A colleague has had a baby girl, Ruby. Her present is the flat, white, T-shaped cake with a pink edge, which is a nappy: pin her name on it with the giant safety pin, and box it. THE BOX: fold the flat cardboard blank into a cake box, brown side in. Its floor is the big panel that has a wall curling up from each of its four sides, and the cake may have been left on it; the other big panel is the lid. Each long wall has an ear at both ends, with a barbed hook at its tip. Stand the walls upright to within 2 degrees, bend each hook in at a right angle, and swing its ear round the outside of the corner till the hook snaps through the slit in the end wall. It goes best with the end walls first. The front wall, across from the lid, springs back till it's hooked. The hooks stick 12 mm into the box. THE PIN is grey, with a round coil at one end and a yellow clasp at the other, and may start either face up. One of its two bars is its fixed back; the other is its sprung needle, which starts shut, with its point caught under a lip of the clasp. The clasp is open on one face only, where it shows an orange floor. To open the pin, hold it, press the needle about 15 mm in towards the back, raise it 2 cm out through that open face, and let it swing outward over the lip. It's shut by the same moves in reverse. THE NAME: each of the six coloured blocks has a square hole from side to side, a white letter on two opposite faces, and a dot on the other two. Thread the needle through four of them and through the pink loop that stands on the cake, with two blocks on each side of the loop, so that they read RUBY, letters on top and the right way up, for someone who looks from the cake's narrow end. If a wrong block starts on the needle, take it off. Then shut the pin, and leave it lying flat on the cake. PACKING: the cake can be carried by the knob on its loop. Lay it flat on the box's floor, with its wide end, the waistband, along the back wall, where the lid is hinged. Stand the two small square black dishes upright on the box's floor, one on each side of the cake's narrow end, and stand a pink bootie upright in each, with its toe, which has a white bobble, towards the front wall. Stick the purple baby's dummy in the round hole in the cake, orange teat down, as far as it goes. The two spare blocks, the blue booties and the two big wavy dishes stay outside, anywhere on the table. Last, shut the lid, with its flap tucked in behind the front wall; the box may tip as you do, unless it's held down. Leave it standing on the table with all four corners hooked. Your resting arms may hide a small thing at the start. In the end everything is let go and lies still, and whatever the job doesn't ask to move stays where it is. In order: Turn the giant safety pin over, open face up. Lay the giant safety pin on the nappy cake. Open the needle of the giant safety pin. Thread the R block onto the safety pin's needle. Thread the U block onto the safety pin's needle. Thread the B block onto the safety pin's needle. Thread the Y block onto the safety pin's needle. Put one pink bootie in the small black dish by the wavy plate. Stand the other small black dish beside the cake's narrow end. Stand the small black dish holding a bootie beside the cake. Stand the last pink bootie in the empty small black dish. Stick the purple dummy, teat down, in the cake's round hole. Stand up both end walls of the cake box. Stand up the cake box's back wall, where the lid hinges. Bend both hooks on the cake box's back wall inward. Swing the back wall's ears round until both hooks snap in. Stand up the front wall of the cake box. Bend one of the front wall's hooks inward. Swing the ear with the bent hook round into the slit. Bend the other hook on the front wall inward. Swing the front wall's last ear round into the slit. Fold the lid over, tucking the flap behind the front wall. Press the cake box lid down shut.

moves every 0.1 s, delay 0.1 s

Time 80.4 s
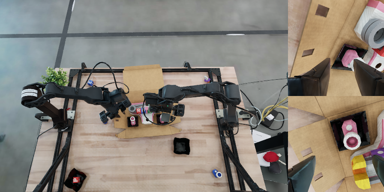C565 R532741339508600503404507525070 L467746334538592495585467541024

R546498547505542491500 L469505506519520491500
R546501546504542492461 L479503504513513494500
R547501546504542493461 L486502503508509496500
R546500546505542493473 L494501502504504498500
